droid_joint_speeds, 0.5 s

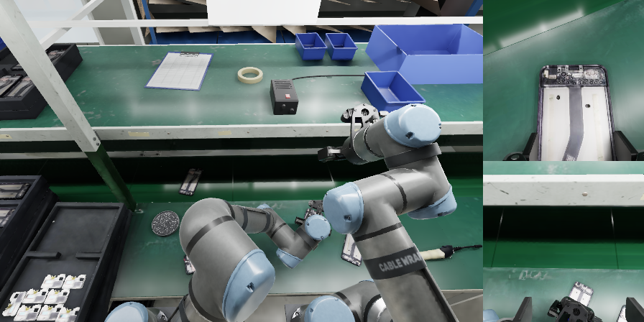R joints -72 -52 -111 -77 82 15, 371 -328 446, 52 3 -85, 1 -100 -2, 88. L joints -143 -128 -103 -12 103 -25, 373 -345 11, 44 -22 -87, -43 -90 1, 74. Camera -99 -36 975, 66 -1 -75, -2 -100 0

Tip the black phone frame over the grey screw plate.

[0.00, 0.00, 0.00, 0.00, 0.00, 0.00, 0.00, 0.00, 0.10, 0.00, -0.10, 0.00, 0.00, 0.00]
